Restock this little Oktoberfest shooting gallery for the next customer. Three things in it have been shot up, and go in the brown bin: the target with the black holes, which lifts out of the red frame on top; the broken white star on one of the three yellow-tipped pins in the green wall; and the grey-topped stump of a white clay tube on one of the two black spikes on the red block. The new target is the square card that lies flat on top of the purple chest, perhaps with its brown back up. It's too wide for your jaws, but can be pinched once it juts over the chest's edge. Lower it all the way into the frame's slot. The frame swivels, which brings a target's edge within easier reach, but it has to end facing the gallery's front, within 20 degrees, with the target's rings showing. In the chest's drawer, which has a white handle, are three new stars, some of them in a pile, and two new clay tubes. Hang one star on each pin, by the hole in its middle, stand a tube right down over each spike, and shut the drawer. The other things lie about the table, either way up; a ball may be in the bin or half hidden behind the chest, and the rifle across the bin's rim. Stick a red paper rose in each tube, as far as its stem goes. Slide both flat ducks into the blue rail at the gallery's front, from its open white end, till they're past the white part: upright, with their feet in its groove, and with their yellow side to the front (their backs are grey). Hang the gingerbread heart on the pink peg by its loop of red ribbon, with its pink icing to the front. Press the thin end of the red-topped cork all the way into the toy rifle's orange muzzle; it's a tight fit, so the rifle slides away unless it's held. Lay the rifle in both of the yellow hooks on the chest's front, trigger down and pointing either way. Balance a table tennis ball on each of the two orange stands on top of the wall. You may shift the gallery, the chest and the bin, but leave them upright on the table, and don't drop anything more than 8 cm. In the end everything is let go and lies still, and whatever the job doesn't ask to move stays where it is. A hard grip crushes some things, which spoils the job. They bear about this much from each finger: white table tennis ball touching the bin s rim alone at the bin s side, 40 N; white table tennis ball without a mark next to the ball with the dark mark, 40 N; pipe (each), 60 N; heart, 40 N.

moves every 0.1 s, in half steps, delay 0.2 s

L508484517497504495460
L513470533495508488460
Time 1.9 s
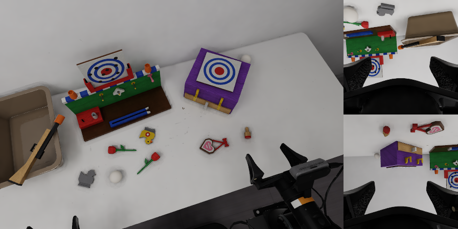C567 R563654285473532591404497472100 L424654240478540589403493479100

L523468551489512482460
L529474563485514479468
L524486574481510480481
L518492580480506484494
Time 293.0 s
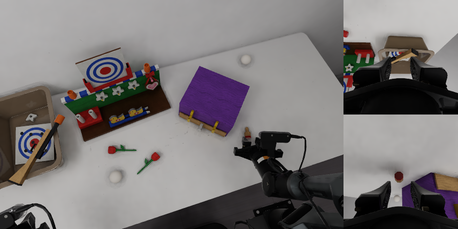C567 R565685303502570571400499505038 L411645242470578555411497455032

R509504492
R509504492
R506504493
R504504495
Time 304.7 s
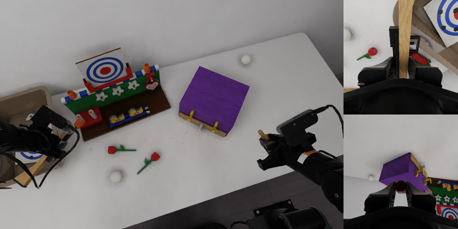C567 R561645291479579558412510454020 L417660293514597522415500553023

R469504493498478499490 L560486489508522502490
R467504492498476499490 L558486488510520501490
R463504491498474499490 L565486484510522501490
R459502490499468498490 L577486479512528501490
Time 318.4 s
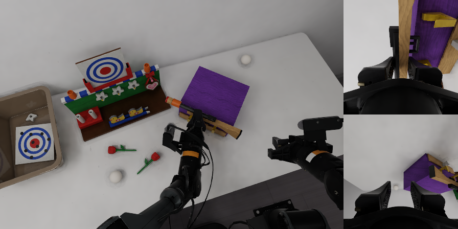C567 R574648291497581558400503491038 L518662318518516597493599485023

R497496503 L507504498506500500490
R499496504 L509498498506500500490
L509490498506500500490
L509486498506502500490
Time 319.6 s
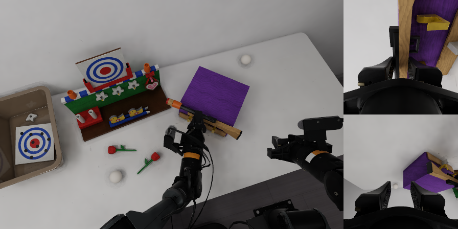C567 R573647292496580559400502491038 L519664318518514597495599487023

hold
L501512496500502500490
L502522494500504500490
L502530494
L499534496
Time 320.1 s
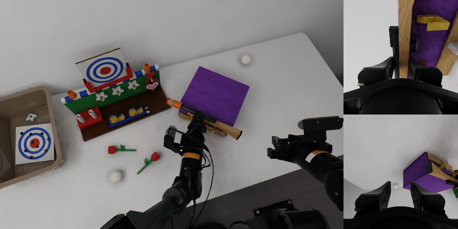C567 R573647292496580559400502491038 L519664318518513597494599488023

L497532497
L497524497
L497520497
L497520497
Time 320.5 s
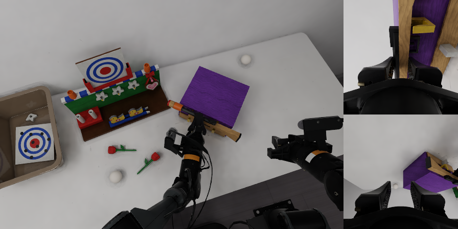C567 R573647292496580559400502491038 L519669317519513597494599488023

L497522497
L497522497
L498516499
L498508499
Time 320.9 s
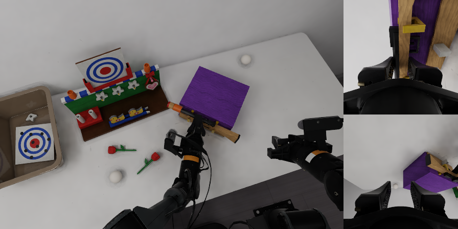C567 R573647292496580559400502491038 L519671317519513597494599488023

L498504499
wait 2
L498502499499500498515
L498502499499500498515
L498502499500500500513
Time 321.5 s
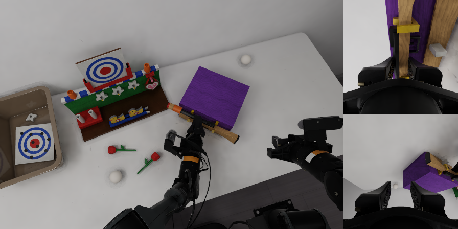C567 R573647292496580560400502491038 L519672317519513597494599488024

L498504499
L498504499
L498504499
L498504499
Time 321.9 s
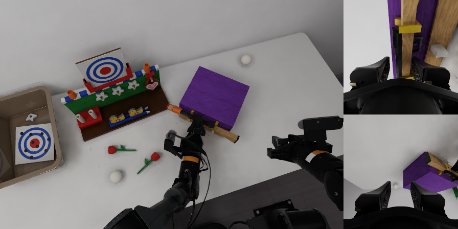C567 R573647292496580560400502491038 L519672317520513597495599488037

L498504499
L498504499
L498504499
L498504499
L498504499
L501504498
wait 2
L495500475498500499509
L490498451498500499509
L483494430494502498500
L481484423493504496500
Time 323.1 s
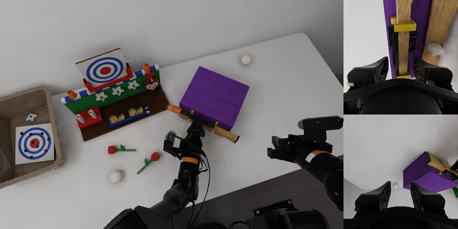C567 R573647292496580560400502491038 L519673316520514597493599487042

L470492460481508494500
L462504495468510495500
L451514519459508496500
L438518527454506499500
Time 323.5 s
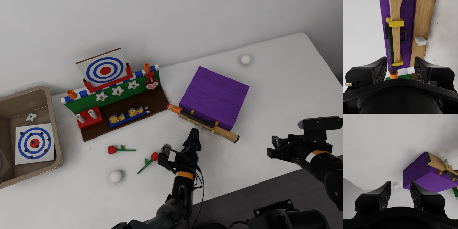C567 R573647292496580560400502491038 L515674305524522595491597479046

L427518522454504501500
L422514518454502501500
L445508511466500500500
L443504504469498499500
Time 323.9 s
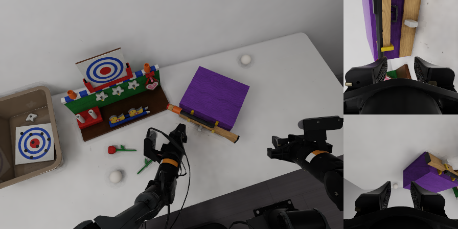C567 R573647292496580560400502491038 L504677308526545585489589456046

L433500501469498499500
L440498499471498498500
L430496498471494498500
L425494492470494497500
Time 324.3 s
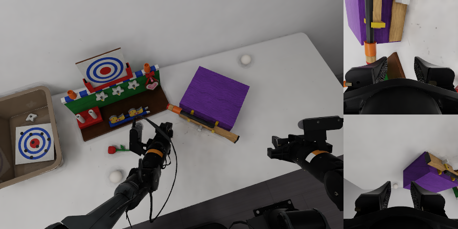C567 R573647292496580560400502491038 L493679309525561575489579440046

L428492489470494497500
L424492484468492497500
L421490479467492499500
L425486480470492497500
